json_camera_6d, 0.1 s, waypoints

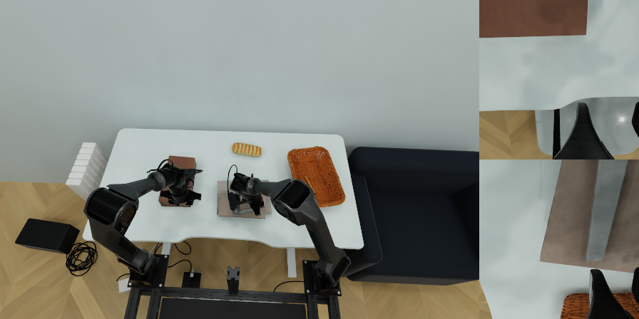R 85 179 1115, 40 41 82, -18 -84 51, 26. L -213 167 1031, -2 52 85, 100 6 -2, 39. Camera 1138, 1 -52 -85
{"right": {"position": [0.085, 0.179, 1.115], "rotation": [-0.901, 0.346, 0.261, -0.177, -0.843, 0.507], "gripper": 0.026}, "left": {"position": [-0.213, 0.167, 1.031], "rotation": [0.063, -0.853, 0.518, 0.998, 0.064, -0.017], "gripper": 0.039}}

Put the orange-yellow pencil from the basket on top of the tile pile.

{"right": {"position": [0.137, 0.129, 1.111], "rotation": [-0.953, 0.075, 0.293, 0.094, -0.847, 0.524], "gripper": 0.031}, "left": {"position": [-0.212, 0.167, 1.031], "rotation": [0.057, -0.851, 0.522, 0.998, 0.057, -0.017], "gripper": 0.040}}
